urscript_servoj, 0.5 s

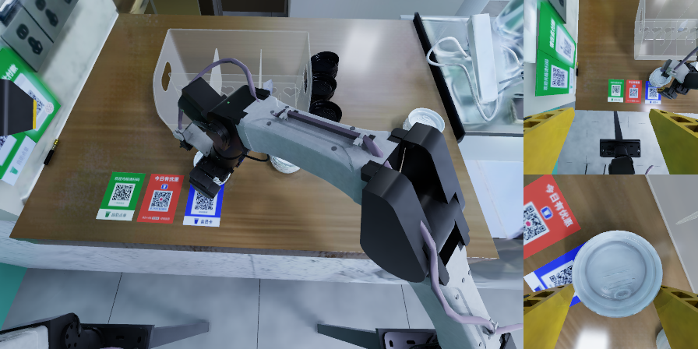R joints 49 138 118 -53 -3 -11, 347 104 37, 15 27 -95, 87 -50 0, 94. L joints 12 77 98 -84 7 12, 273 352 301, 46 -1 -89, -1 -100 0, 94. Camera 59 4 557, 47 1 -88, 1 -100 0
servoj([0.8510, 2.4063, 2.0619, -0.9176, -0.0518, -0.1889]) # right
rq_move(0) # right
servoj([0.2159, 1.3376, 1.7019, -1.4690, 0.1145, 0.2047]) # left
rq_move(0) # left

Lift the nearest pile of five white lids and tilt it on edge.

servoj([0.8594, 2.4923, 2.1658, -0.9519, -0.0475, -0.1727]) # right
